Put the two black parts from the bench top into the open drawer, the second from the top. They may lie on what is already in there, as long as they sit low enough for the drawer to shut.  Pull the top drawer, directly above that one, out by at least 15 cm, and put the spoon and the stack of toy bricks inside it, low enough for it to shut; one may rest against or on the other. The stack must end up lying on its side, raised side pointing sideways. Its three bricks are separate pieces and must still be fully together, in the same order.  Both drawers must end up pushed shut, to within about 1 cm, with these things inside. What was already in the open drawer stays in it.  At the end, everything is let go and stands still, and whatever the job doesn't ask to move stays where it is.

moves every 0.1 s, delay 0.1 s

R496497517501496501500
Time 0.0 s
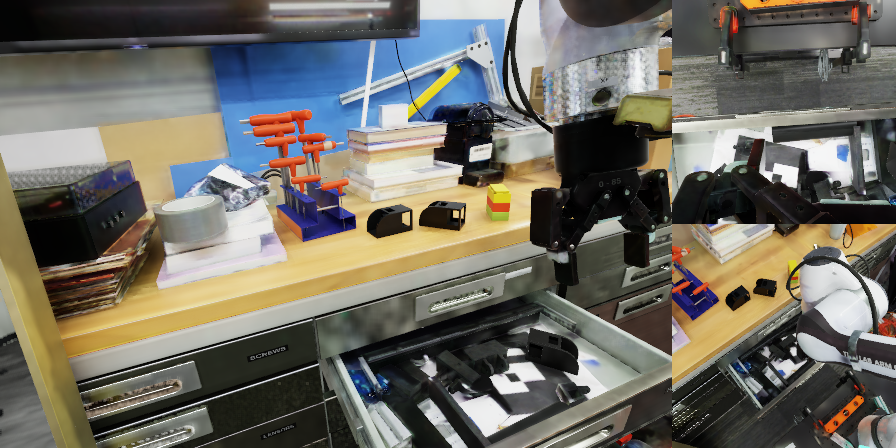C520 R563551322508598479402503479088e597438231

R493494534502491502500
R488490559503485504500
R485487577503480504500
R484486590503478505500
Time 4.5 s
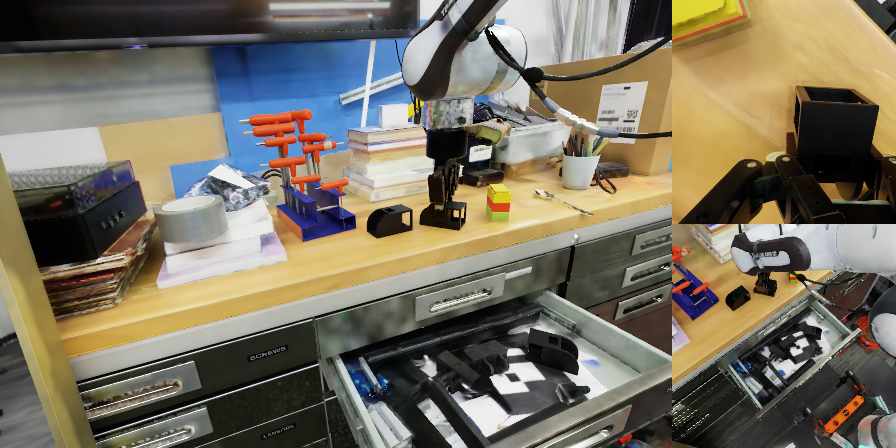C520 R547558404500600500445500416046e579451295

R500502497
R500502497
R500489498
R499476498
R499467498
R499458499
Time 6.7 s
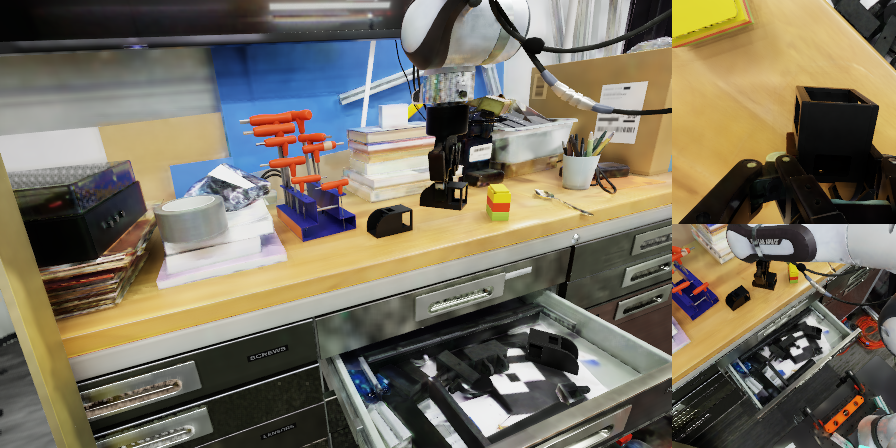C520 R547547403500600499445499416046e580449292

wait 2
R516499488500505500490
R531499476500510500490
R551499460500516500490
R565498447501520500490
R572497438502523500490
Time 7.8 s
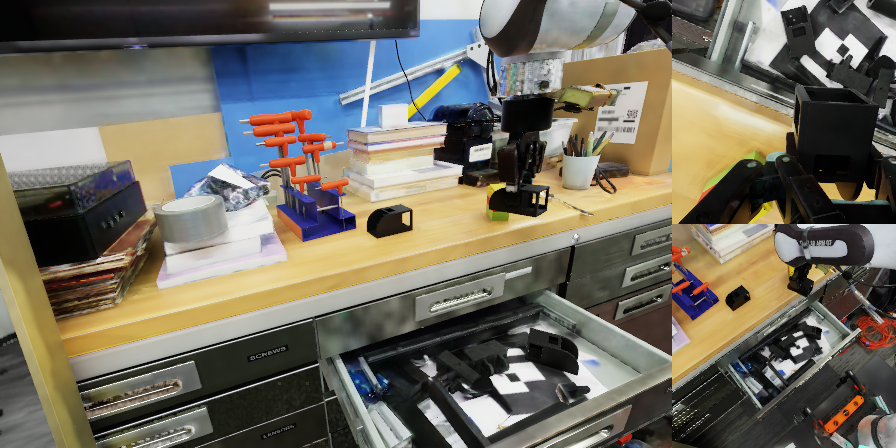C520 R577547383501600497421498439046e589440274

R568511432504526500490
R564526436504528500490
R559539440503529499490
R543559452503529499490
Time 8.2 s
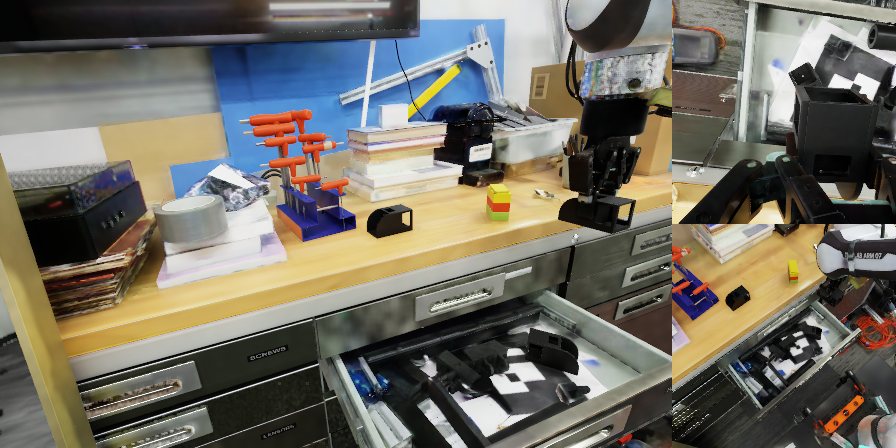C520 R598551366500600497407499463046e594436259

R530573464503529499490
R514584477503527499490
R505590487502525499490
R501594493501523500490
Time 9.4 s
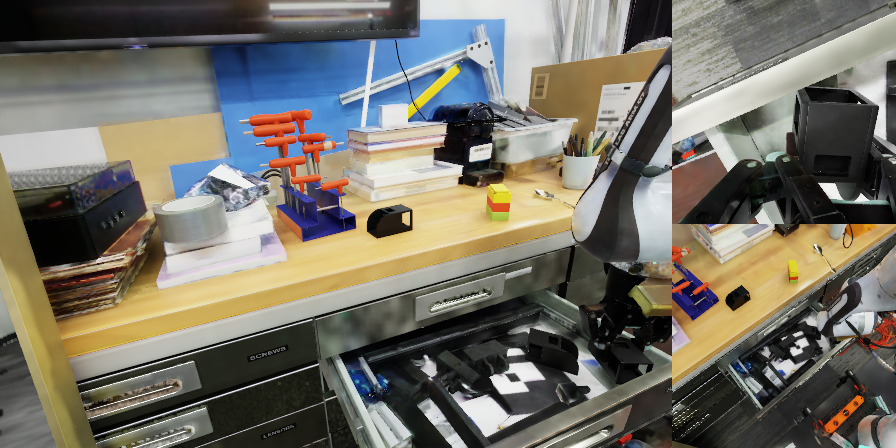C520 R607612354500600499401500513046e595451296

R505513502
R504505501
R503501501
R503500500
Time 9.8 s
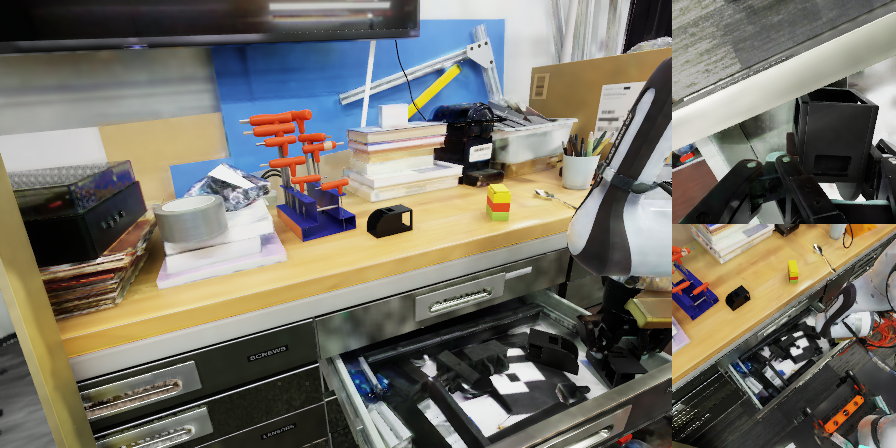C520 R607616355500600498401500513046e595454301

R503500499
R503500498
R502501497
R501501496
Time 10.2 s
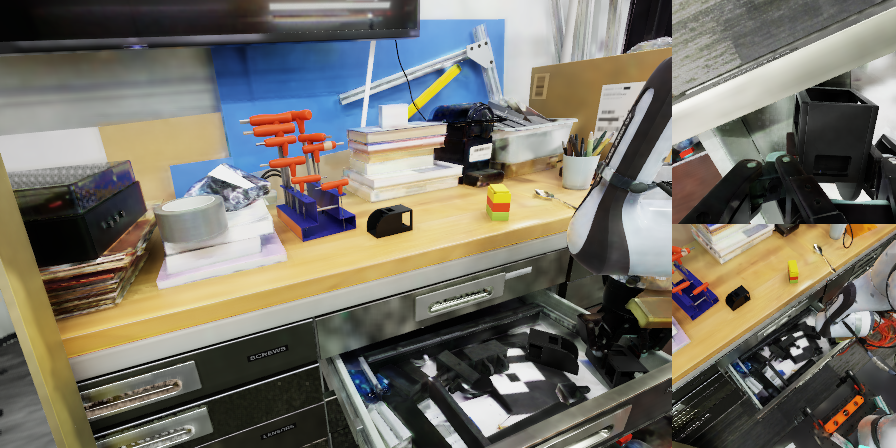C520 R608616356500600500401500512046e596454301

R500500496
R499500497
hold
hold
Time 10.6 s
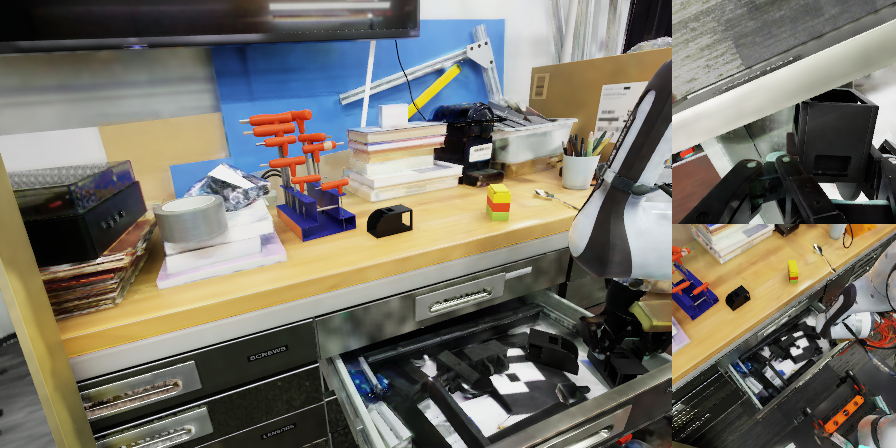C520 R608617355500600500401500512046e596454301

hold
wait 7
R500498501500500500514
R500498501500500500511
R500498501500500500511
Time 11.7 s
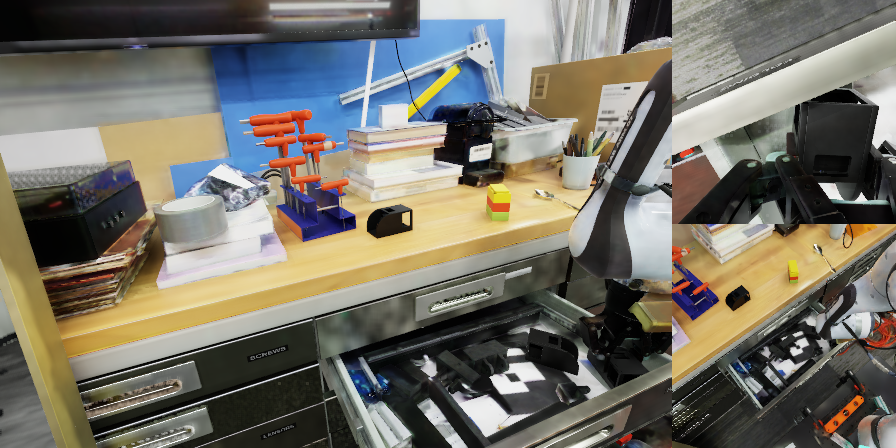C520 R608617355500600500401500512049e596454301

R500499500500500500505
hold
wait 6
R500483499
R500467500
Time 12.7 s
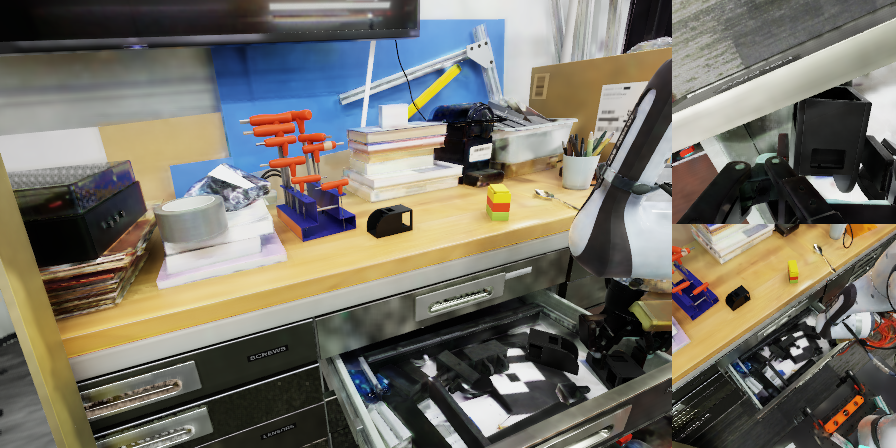C520 R608616355500600501401500512057e595453300

R493442499499505500505
R486423497499510500505
R476411494499516500510
R470407491500519500506
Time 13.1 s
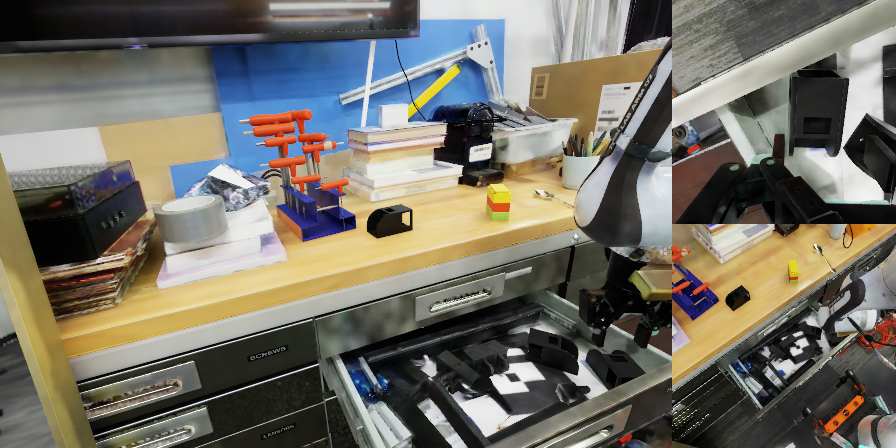C520 R607602357500600500401500517062e594447289

R469407488500521500511
R471409487500523500507
R471412490500524500511
R469414494500525499506
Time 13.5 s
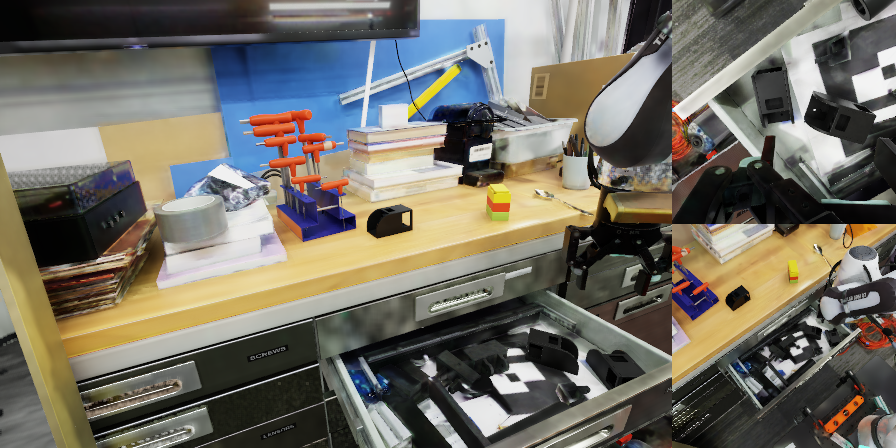C520 R598579356499600500406499533074e594438267

R460422504499526499510
R453428514499527498505
R444442527499528498507
R437455537498528498500
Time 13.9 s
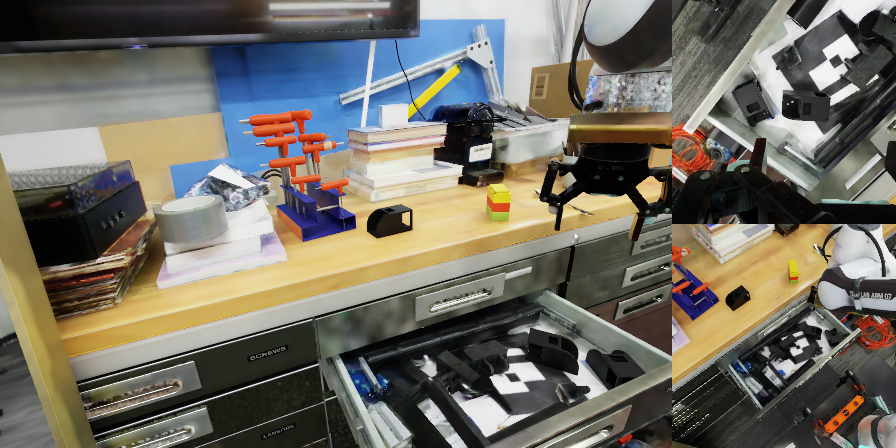C520 R585552357498600502419498558086e595436248

R432473546497527499500
R429486553497526499500
R427499559496526499500
R426506562495525499500
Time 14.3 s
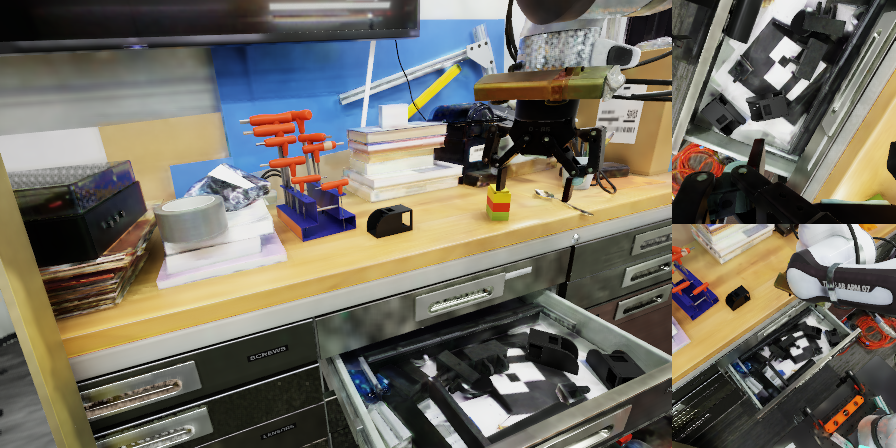C520 R565540367499600504436496577088e591436254

R425508564495525499500
R425508566496525499500
R426508567496524499500
R427508567497524498500
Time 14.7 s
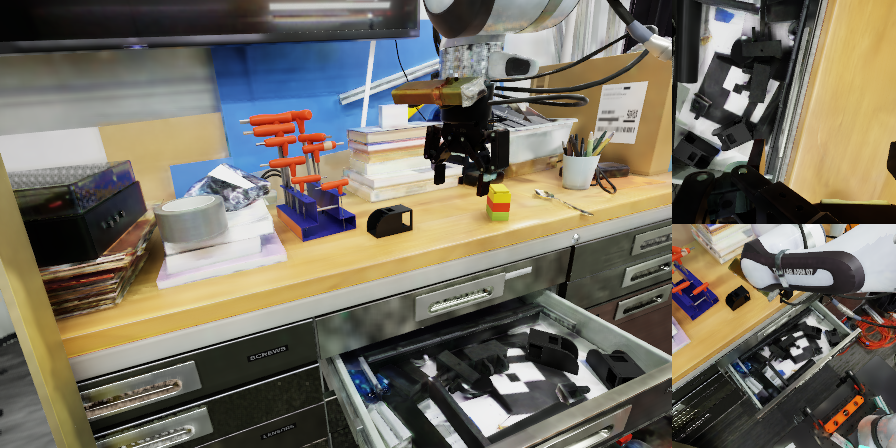C520 R543540382498600502455497589088e584440272

R434508563497522497500
R439508559498521497500
R460508545498515497500
R478508532498509497500
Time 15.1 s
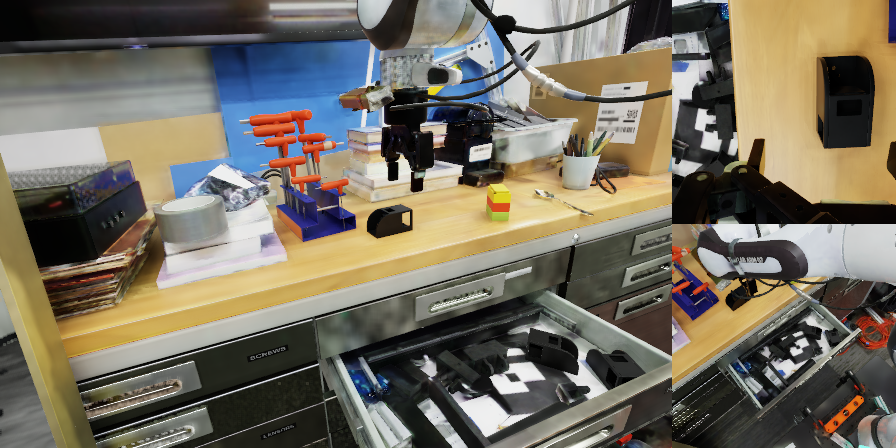C520 R523541396497600501474498596088e576447288

R493507521499506497500
R500504515499504497500
R502503511499503497500
R502503509499503496500
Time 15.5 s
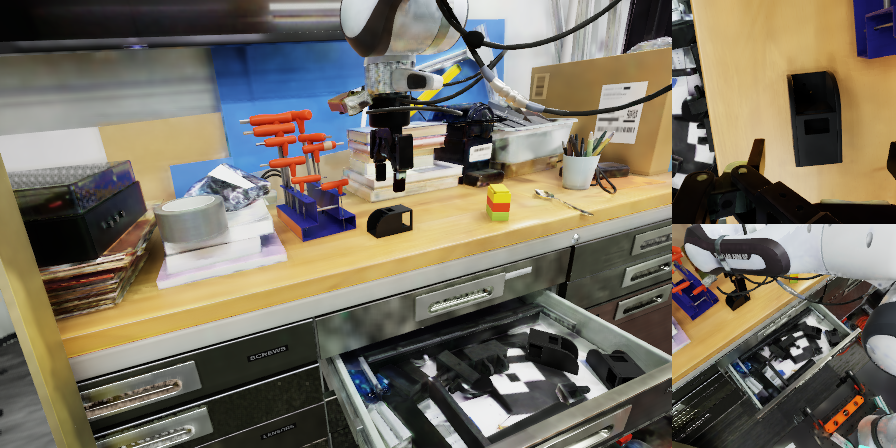C520 R519541401497600500478499597088e573452294

R501504508500502497500
R500504507
R499503504
hold
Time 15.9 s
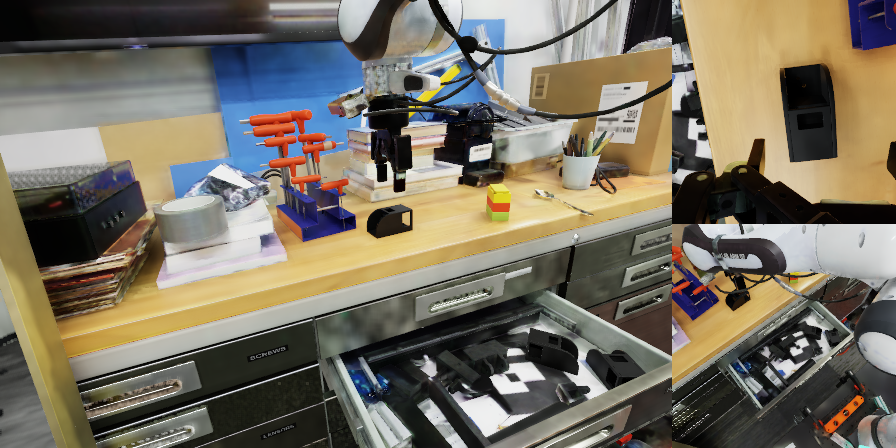C520 R520542403500600500480500598088e572454296

hold
R500498498
R501498498
R501499498
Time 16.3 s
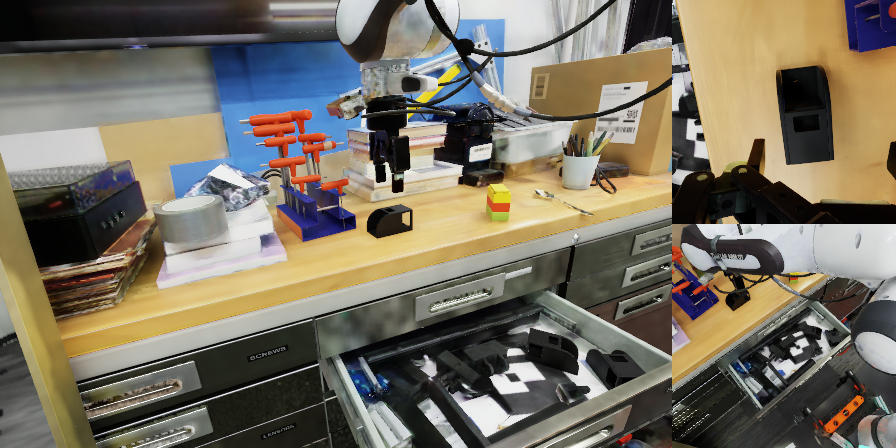C520 R519543403500600500480500598088e572454297

R502499498
R502499498
R501499498
R501499498
R501499498
R501507496500495500485
R501515494500489500485
R501531493500486500478
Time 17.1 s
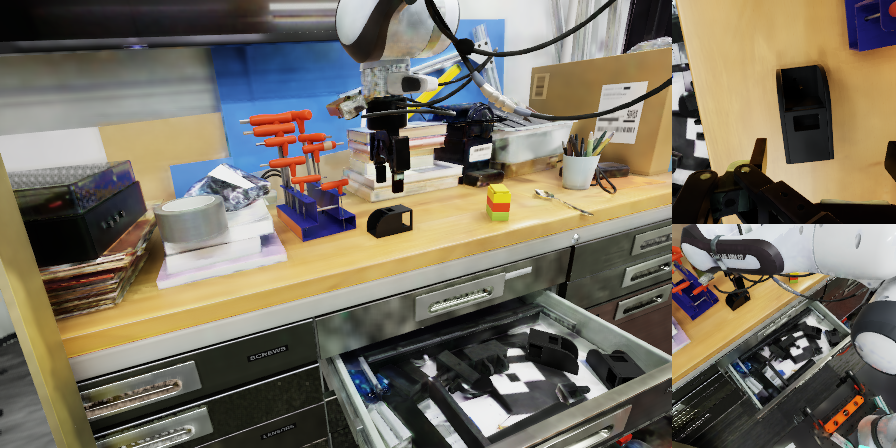C520 R520543403500600500479500598081e572454297

R500543494500485501489
R499545497501489501491
R498542500501492502500
R498529503502495502500
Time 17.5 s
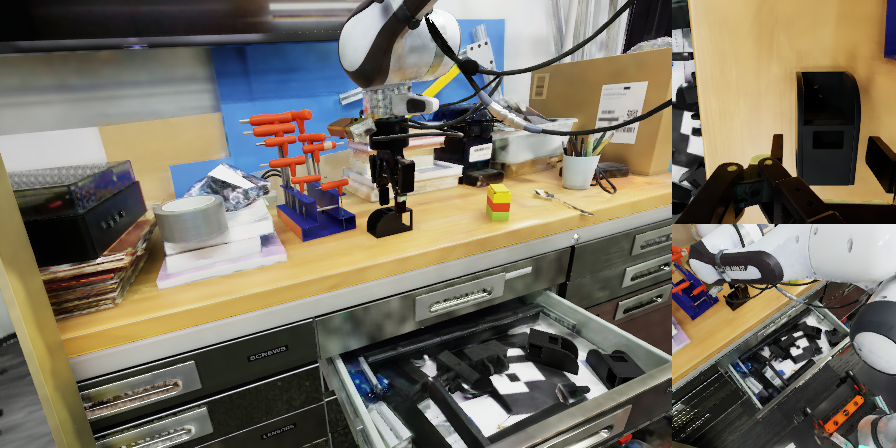C520 R520553400502600498469502595064e572455297

R497517504502496502500
R498508505502496502460
R498504505502497502460
R498504505502497502460
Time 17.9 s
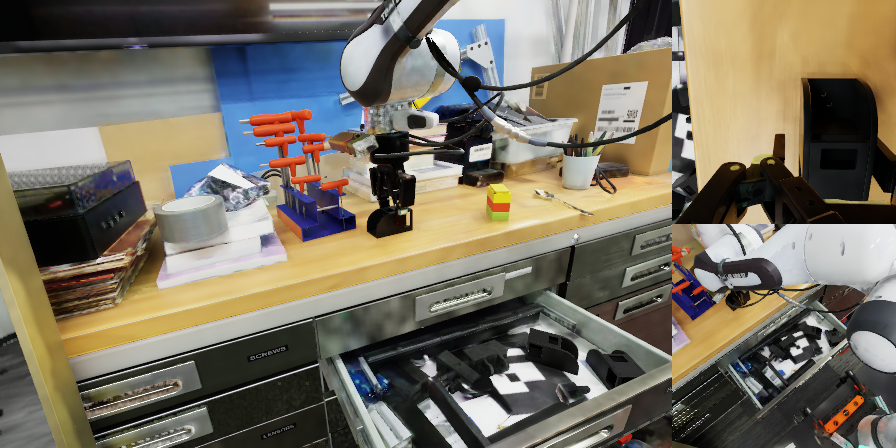C520 R520558400502600498468502595056e571455298

R498504505501497502460
R499504503501497502460
R499504502501498501460
R499504501500499501460
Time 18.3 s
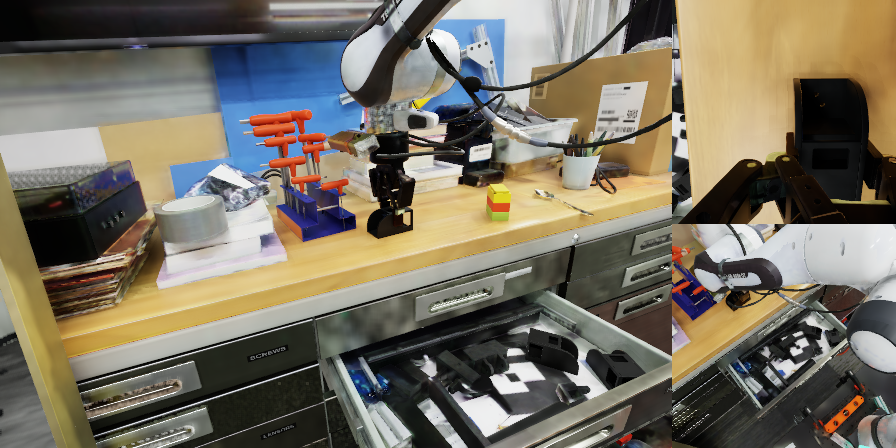C520 R520557401501600500466500594046e571455298

R499505500
R499504500
R499504500
R499504500
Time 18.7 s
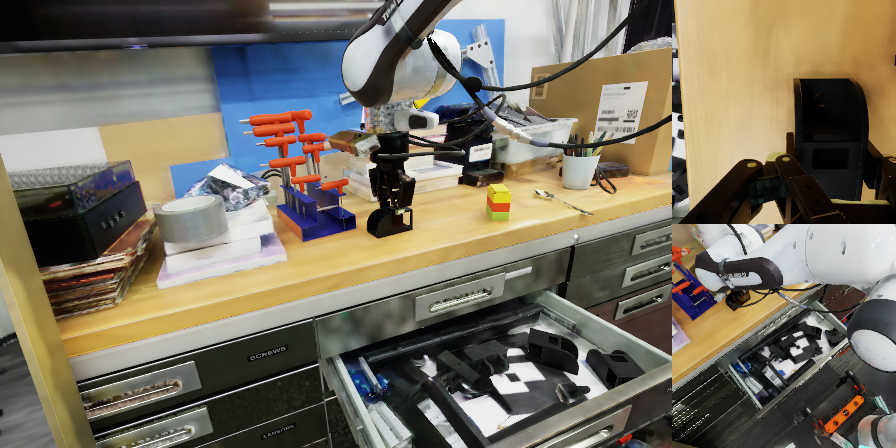C520 R520557401500600500465500594046e572455298

R499492500
R500479500
R500469500
R499460500
R500463498
R500470496
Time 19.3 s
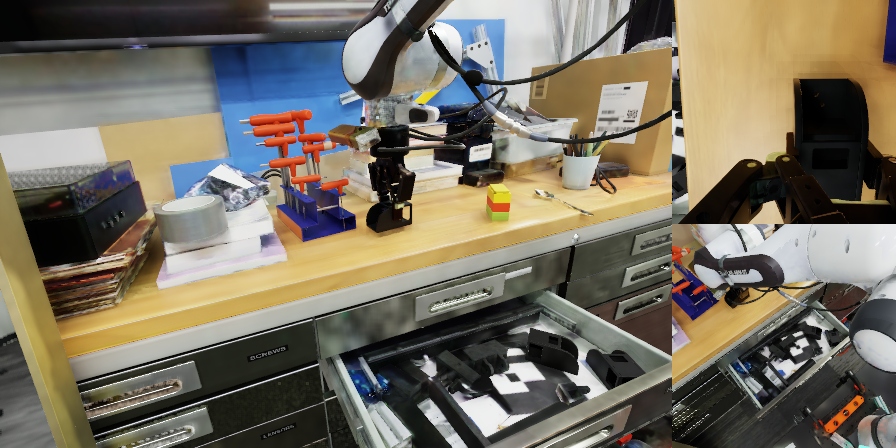C520 R520554402499600501465498594045e572455298

R500479495
R500485495
R500487495
R500487495
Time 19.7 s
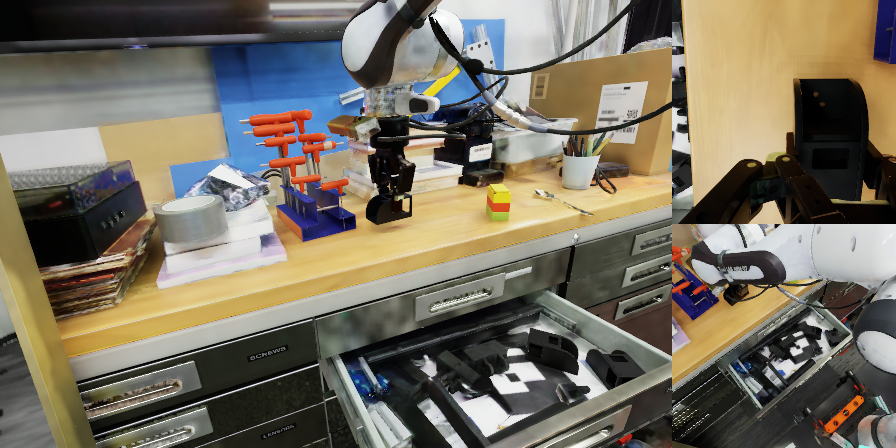C520 R520550402500600502465498594045e572454297

R499488496
R499490497
R499495497
R499499498
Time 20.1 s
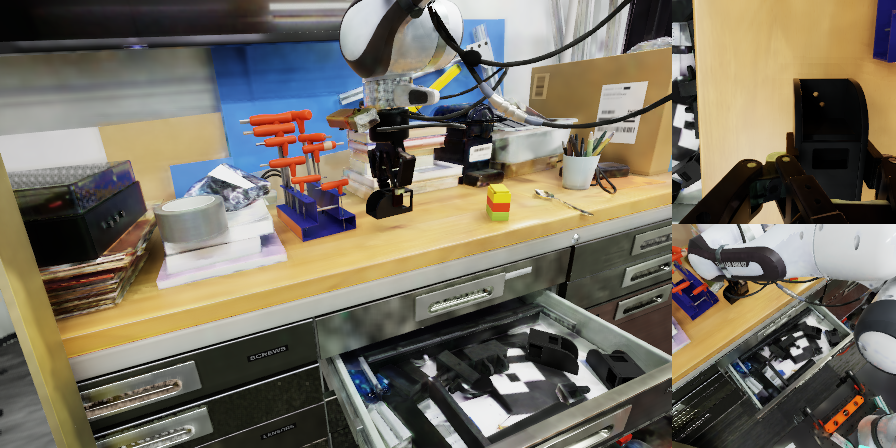C520 R520547402500600500465500594045e572454296

R499501499
R499502499
hold
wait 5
R501502501
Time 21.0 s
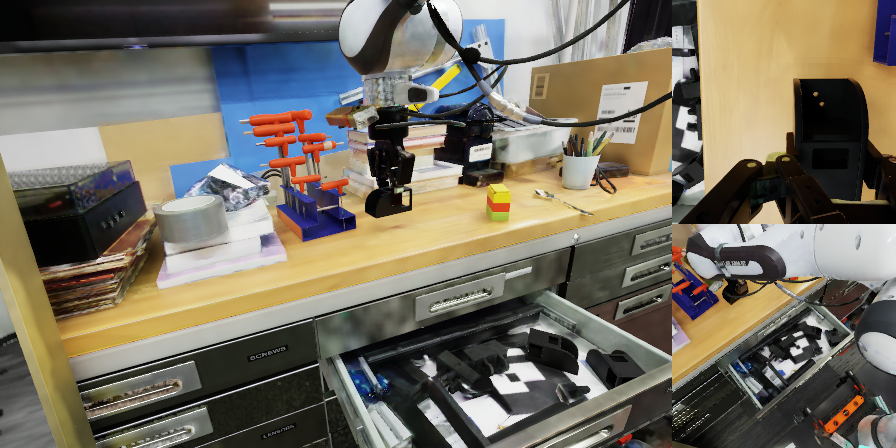C520 R520547401500600500465500594045e573453296

R501502501
R514502487500499500490
R527501473500497500490
R545499454501494500490
R557495440502493501490
R566493430502492501490
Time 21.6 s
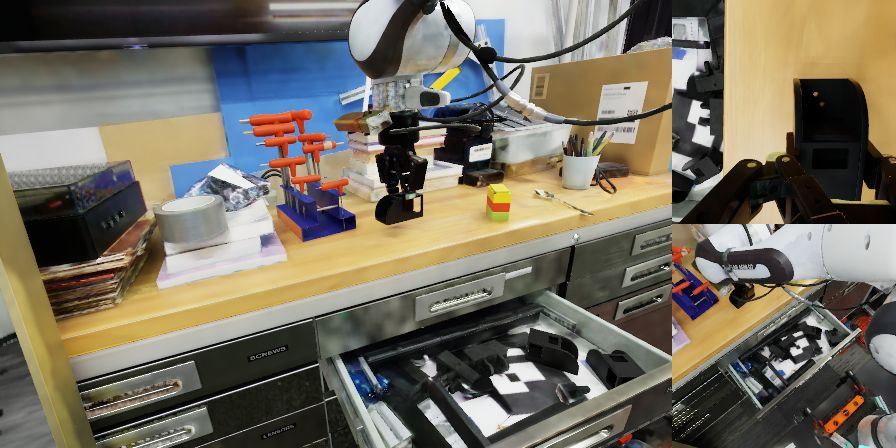C520 R526549395501600497462503593045e575450291

R570493423503491501490
R570497421503490502490
R569503420504490502490
R565517424504489502490
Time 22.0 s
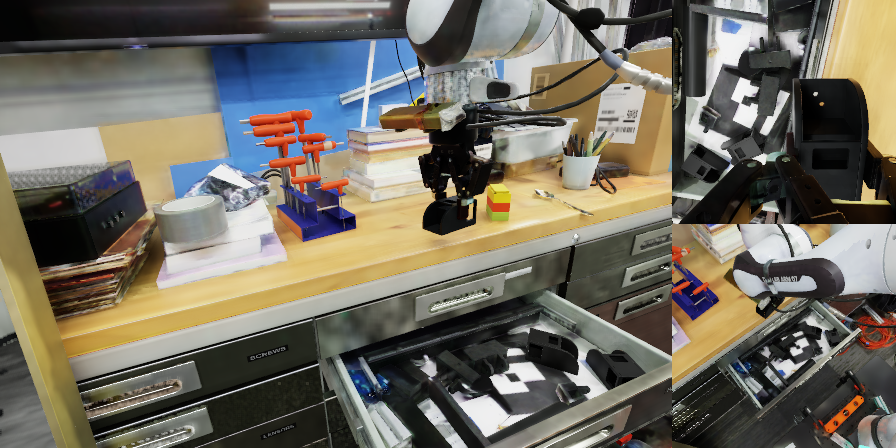C520 R545548376501600496455504589045e584440273

R561529428504489501490
R549549441504488501490
R537565454504488501490
R523578472503488501490
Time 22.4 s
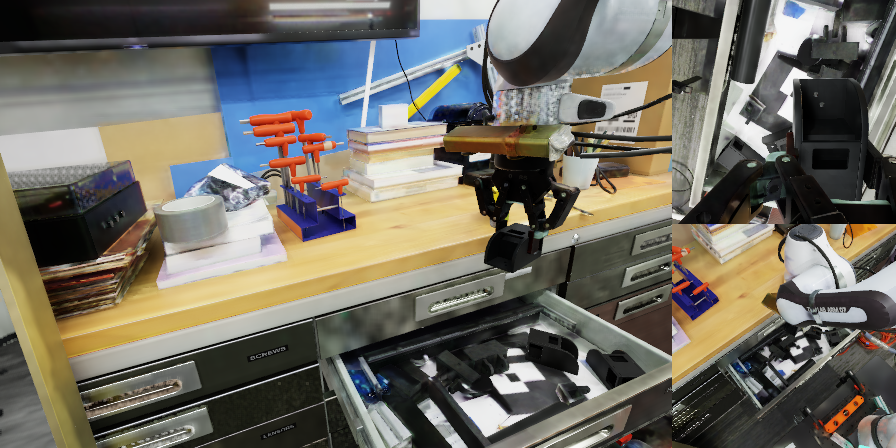C520 R561558356500600497446503584045e590436258

R513586486503489500490
R506590497502490500490
R503594503502491500490
R502588506501493500490
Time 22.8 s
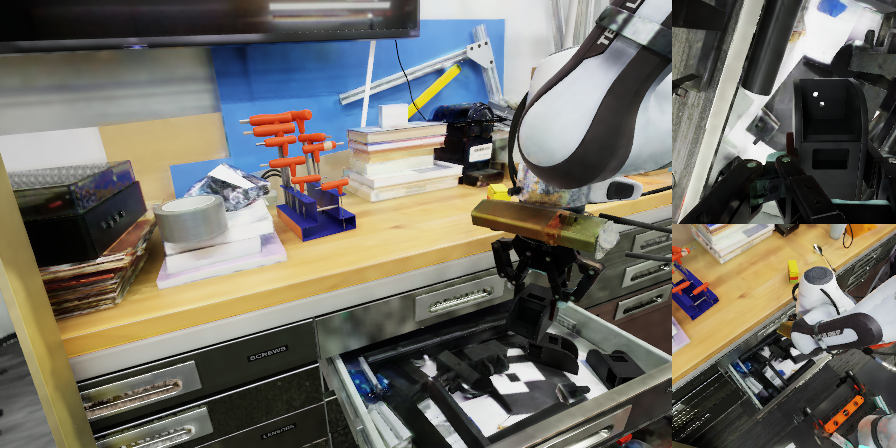C520 R565582349499600499438500579045e588438267

R502582507501495499490
R501567508501496499490
R500555511501497500490
R498543512502497500490
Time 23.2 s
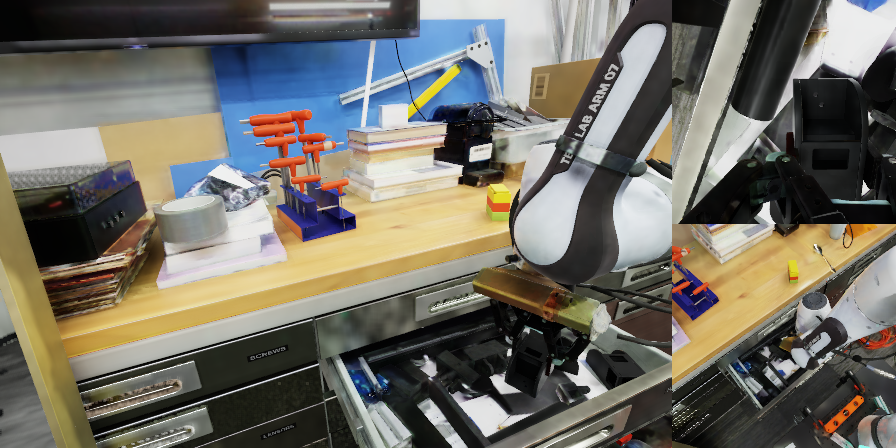C520 R566603348500600499436501577045e583445286

R497536512502497500490
R498523511502497500490
R497513509502497500490
R497505509502497500490
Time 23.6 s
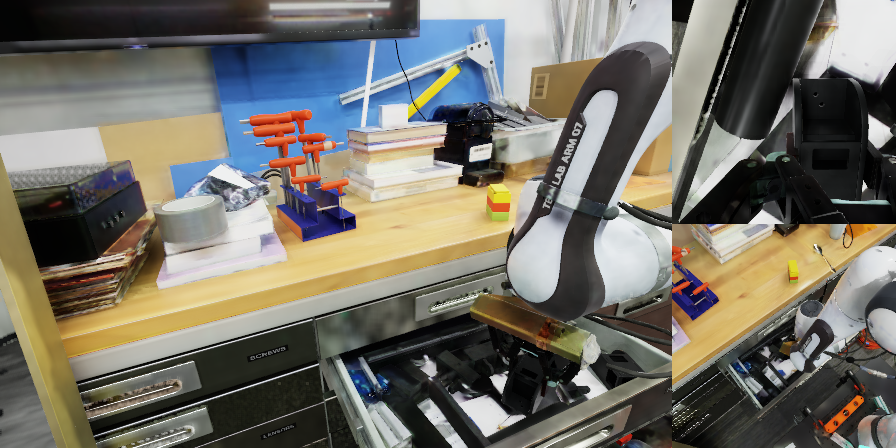C520 R566616349500600498436502577045e580452297

R497501508502497500490
R497500507502497500490
R497500506502497500490
R497501504502498500490
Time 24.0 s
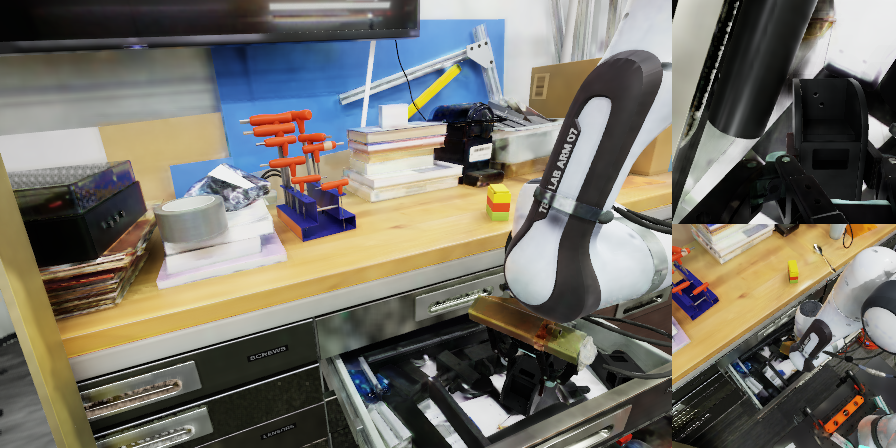C520 R566616350500600499435501576045e579453298

R498501502
hold
hold
hold
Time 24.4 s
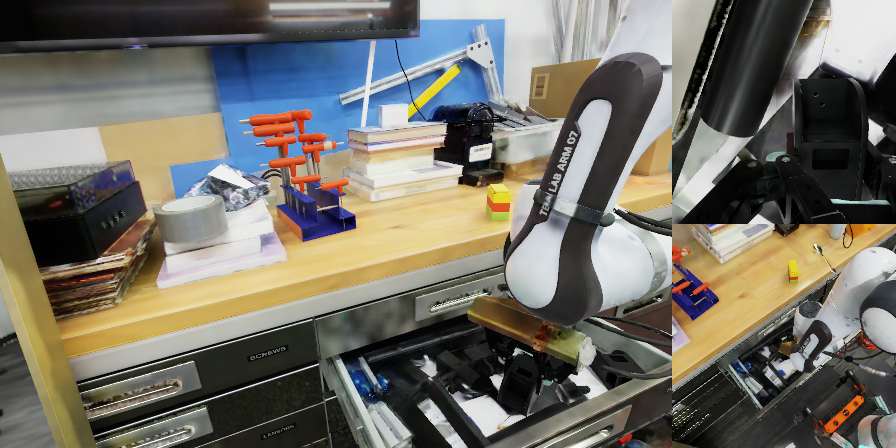C520 R565616351500600500434500575045e579454299

hold
hold
R500500500500500500514
R500500500500500500511
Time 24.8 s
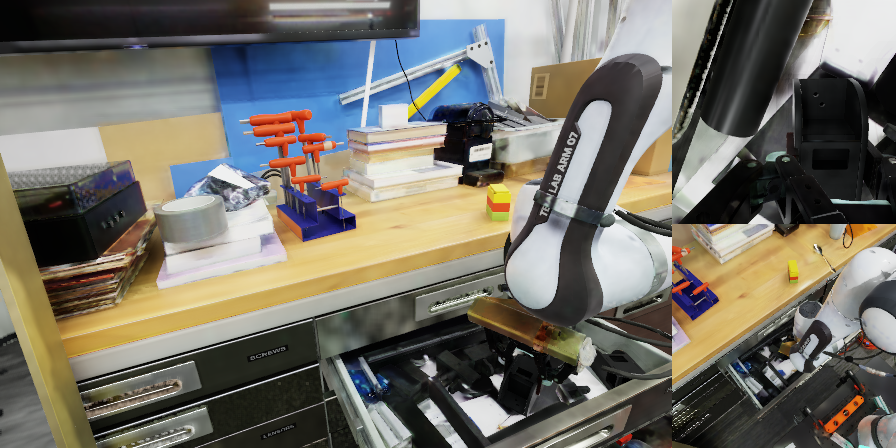C520 R565616351500600500434500575045e579454299

R500500500500500500511
R500500500500501500505
hold
hold
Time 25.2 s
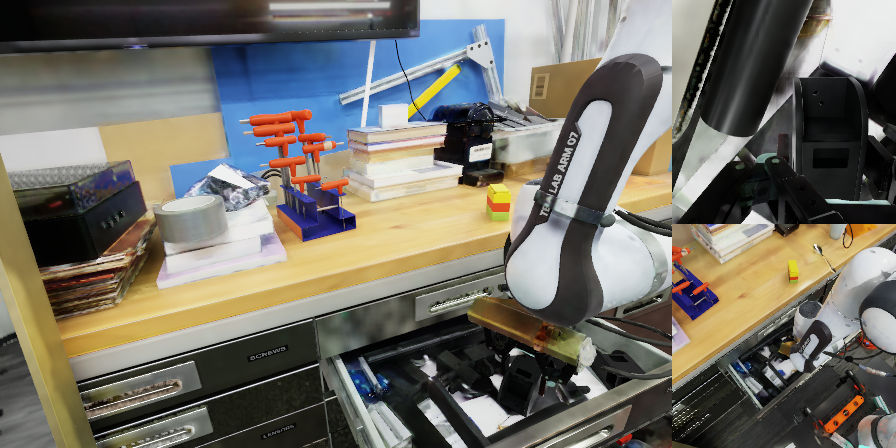C520 R565616351500600500434500575057e579454299

hold
hold
hold
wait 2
R500482498
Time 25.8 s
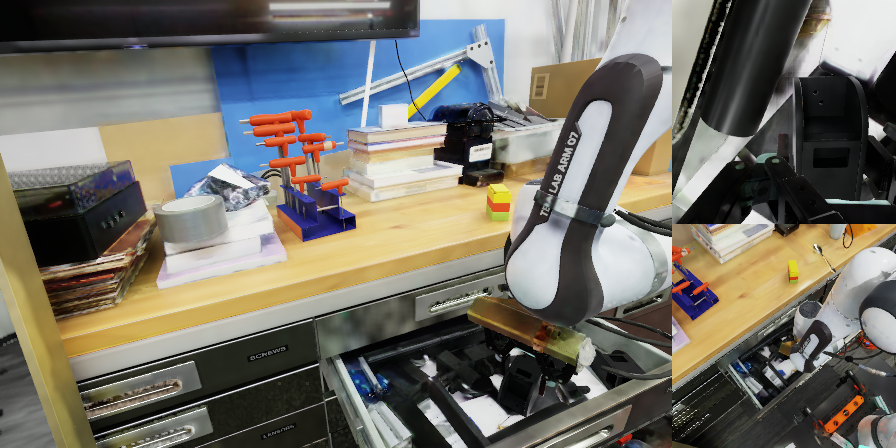C520 R566616351500600500434500575057e579453298

R500464497
R501440489498499502500
R502420478496498503500
R505428451490495509479
R509445428484492515479
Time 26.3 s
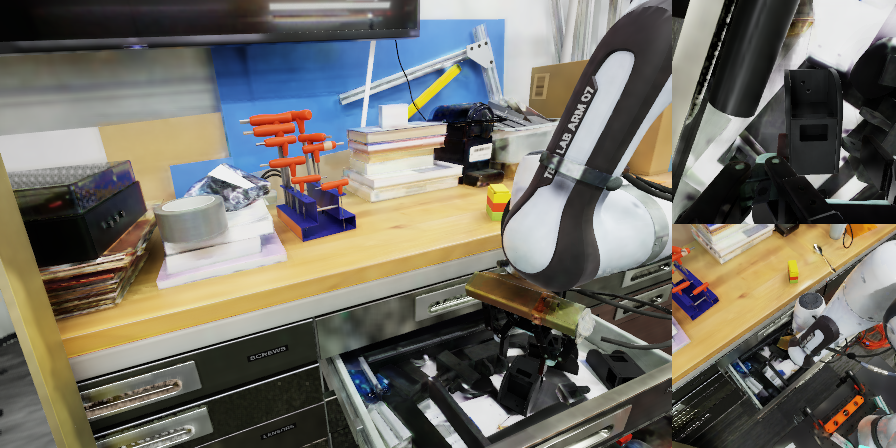C520 R564604351499600499435500576055e582447289

R512466408479489521462
R513480400477487524473
R511496406480487527467
R507507416483488529477
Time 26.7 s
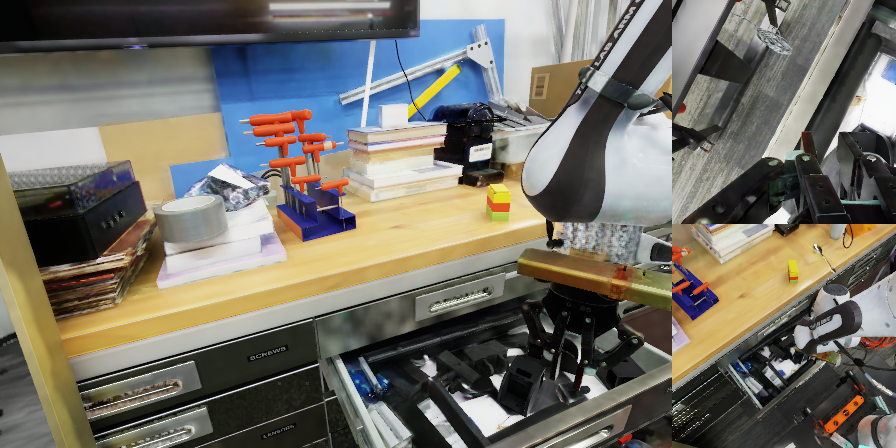C520 R567595327482595477429503570019e587439273

R502526447493492528486
R497541476500495526500
R491538505503497519500
R489532525503498512500
